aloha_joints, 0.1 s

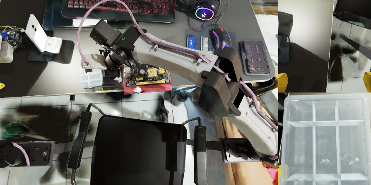R joints 56 154 136 -47 -22 -39, 291 133 17, -8 54 -84, 99 17 1, 94. L joints -2 81 79 -86 11 79, 233 362 200, 2 -18 -98, -99 -15 1, 94. Camera 53 -1 559, 28 -1 -96, -2 -100 1
[-0.039, 1.422, 1.384, -1.508, 0.188, 1.383, 0.99, 0.972, 2.687, 2.372, -0.817, -0.383, -0.683, 0.99]

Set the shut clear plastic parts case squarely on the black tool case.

[-0.039, 1.422, 1.384, -1.508, 0.188, 1.383, 1.00, 0.976, 2.686, 2.368, -0.824, -0.391, -0.672, 1.00]
